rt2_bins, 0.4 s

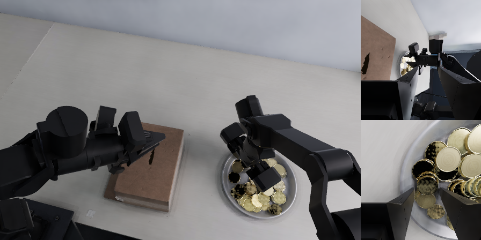R 307 -178 17, 8 -2 -100, -71 -70 -5, 42. L 224 37 230, 56 -74 -37, 8 -40 91, 34. Camera 14 -64 715, 48 12 -87, 24 -97 0

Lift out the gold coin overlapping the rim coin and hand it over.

0 129 128 128 127 129 128 176 128 128 128 128 128 128 155
